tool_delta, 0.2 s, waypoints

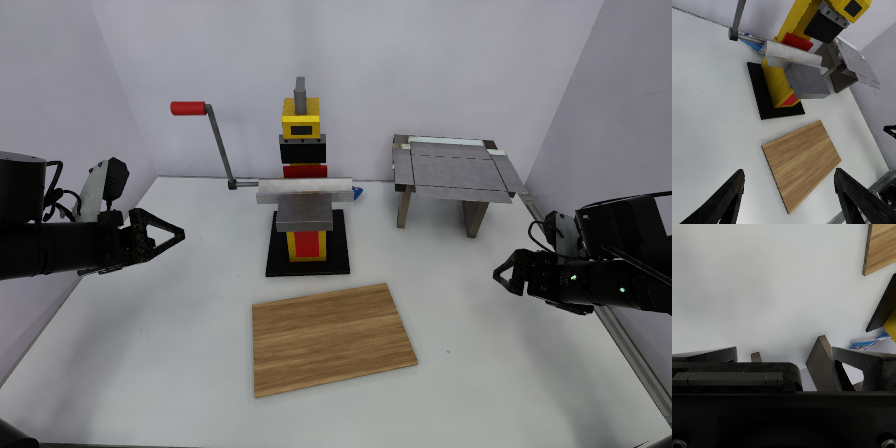R 312 438 355, -22 75 62, -94 -34 7, 81. L -249 340 348, 51 54 67, 83 -50 -24, 71. Camera 589, 1 66 75, 100 -1 0

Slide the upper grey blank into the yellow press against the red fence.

R483514510505481462499 L497502522486509538499
